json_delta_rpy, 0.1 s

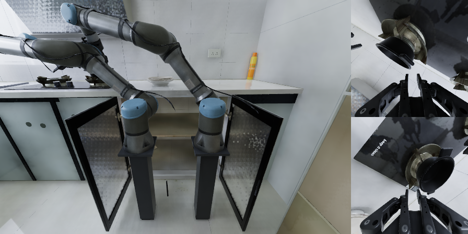R 466 510 155, 55 3 -83, 57 72 40, 28. L 483 713 152, 90 -18 -41, -7 85 -53, 27. Camera -559 -12 146, 93 0 -38, 0 -100 -1

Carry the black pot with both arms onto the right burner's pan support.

{"right": {"position": {"x": -5.2, "y": -6.6, "z": 1.3}}, "left": {"position": {"x": -7.7, "y": 2.1, "z": 2.3}, "grip": 0.32}}
